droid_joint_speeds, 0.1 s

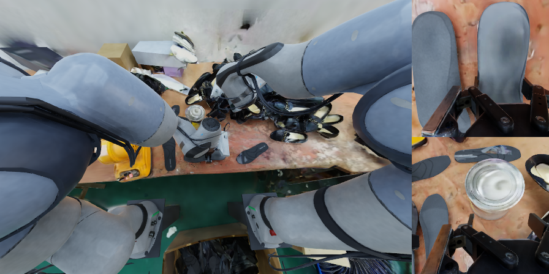R joints -3 13 22 -129 58 149 73, 550 -45 143, 16 60 -79, 97 -26 0, 88. L joints -25 15 -21 -145 15 159 -146, 302 -32 9, -1 0 -100, -100 4 1, 67. Camera 66 6 701, 47 -4 -88, -5 -100 2

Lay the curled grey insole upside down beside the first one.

[0.00, 0.00, 0.00, 0.00, 0.00, 0.00, 0.00, 0.00, 0.00, 0.00, 0.00, 0.00, 0.00, 0.00, 0.00, 0.48]
